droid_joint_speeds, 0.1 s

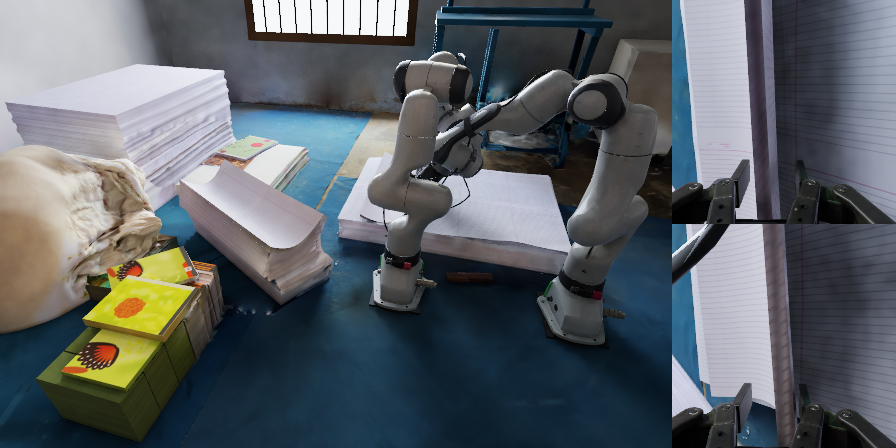R joints 45 8 21 -135 52 167 17, 275 283 179, 2 53 -85, -2 -85 -53, 44. L joints -7 6 -6 -130 38 121 -36, 501 276 177, 0 53 -85, -3 -85 -53, 44. Camera -1055 219 938, 80 21 -56, 25 -97 -1

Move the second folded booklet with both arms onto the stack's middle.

[0.00, 0.00, 0.00, 0.00, 0.00, 0.00, 0.00, 0.50, 0.00, 0.00, 0.00, 0.00, 0.00, 0.00, 0.00, 0.50]
